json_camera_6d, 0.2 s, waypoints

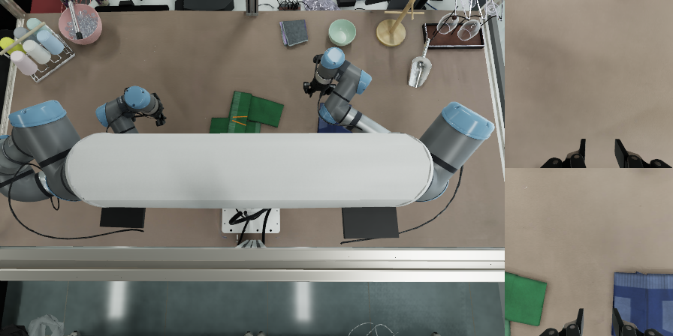R 282 -326 1466, -1 21 98, 100 8 -1, 41. L -392 -238 1431, 2 2 100, -23 -97 2, 41. Camera 1530, -1 -20 -98
{"right": {"position": [0.282, -0.326, 1.466], "rotation": [0.086, -0.974, 0.212, 0.996, 0.085, -0.013], "gripper": 0.041}, "left": {"position": [-0.392, -0.238, 1.431], "rotation": [-0.973, 0.230, 0.013, -0.230, -0.973, 0.019], "gripper": 0.041}}

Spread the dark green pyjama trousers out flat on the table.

{"right": {"position": [0.170, -0.329, 1.490], "rotation": [0.102, -0.970, 0.219, 0.995, 0.100, -0.024], "gripper": 0.042}, "left": {"position": [-0.304, -0.204, 1.452], "rotation": [-0.826, 0.563, 0.018, -0.563, -0.826, 0.025], "gripper": 0.042}}
